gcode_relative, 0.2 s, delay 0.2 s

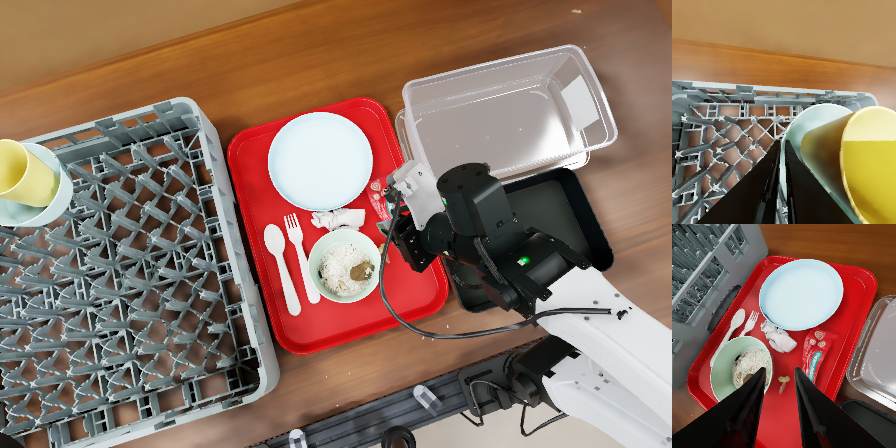R 277 -127 116, 51 43 -74, 41 -88 -23, 31. L 488 397 188, 60 -26 -76, -8 -96 26, 7. Camera 161 -5 751, 21 -7 -97, -33 -95 -1

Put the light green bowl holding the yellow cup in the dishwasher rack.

T1 G91 G1 X1.5 Y2.6 Z-4.7 A0.0 B0.1 C0.4 S30.8
T2 G91 G1 X-0.6 Y0.0 Z-7.4 A0.0 B0.0 C0.0 S0.0
